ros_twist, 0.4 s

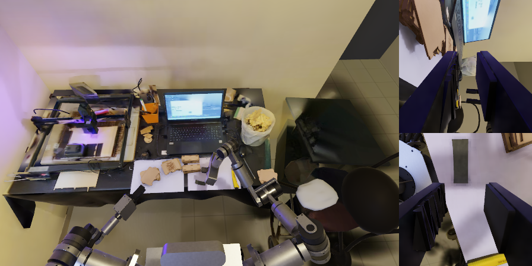R 414 -89 82, 4 16 -99, 97 -25 0, 37. L 365 267 80, 80 -60 -4, 2 -4 100, 17. Camera -90 -8 1263, 56 -3 -83, -5 -100 1

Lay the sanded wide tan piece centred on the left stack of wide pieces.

finished: true
